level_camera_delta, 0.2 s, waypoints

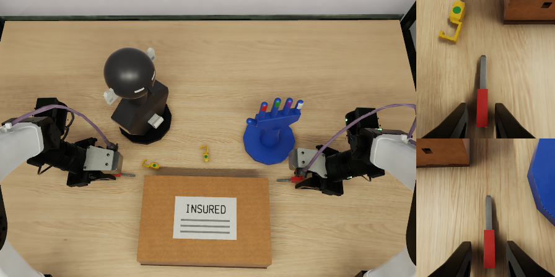R 221 850 271, -57 82 1, 4 1 100, 30. L -221 849 285, 57 82 -2, -3 0 -100, 25. Camera 871, 1 92 40, 100 -1 0

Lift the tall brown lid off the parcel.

R486465469500500496540 L505468483494487501494
